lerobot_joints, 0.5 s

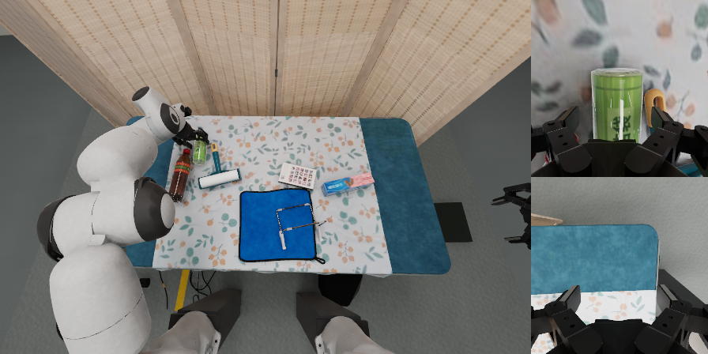R joints -13 -12 -31 -128 -7 117 5, 346 -599 311, 0 0 -100, -100 1 0, 85. L joints 8 53 4 -77 -23 125 -25, 724 331 39, 1 -28 -96, 7 -96 28, 80. Camera 221 -1 863, 39 3 -92, 3 -100 -2
{"right_j1.pos": -12.6, "right_j2.pos": -12.0, "right_j3.pos": -31.0, "right_j4.pos": -127.6, "right_j5.pos": -6.7, "right_j6.pos": 117.0, "right_j7.pos": 5.4, "right_grip.pos": 100, "left_j1.pos": 7.9, "left_j2.pos": 52.5, "left_j3.pos": 3.6, "left_j4.pos": -76.9, "left_j5.pos": -23.1, "left_j6.pos": 124.8, "left_j7.pos": -25.0, "left_grip.pos": 94}

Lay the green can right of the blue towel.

{"right_j1.pos": -12.6, "right_j2.pos": -12.0, "right_j3.pos": -31.0, "right_j4.pos": -127.6, "right_j5.pos": -6.7, "right_j6.pos": 117.0, "right_j7.pos": 5.4, "right_grip.pos": 100, "left_j1.pos": 7.8, "left_j2.pos": 53.1, "left_j3.pos": 3.4, "left_j4.pos": -76.4, "left_j5.pos": -23.1, "left_j6.pos": 125.2, "left_j7.pos": -25.0, "left_grip.pos": 32}
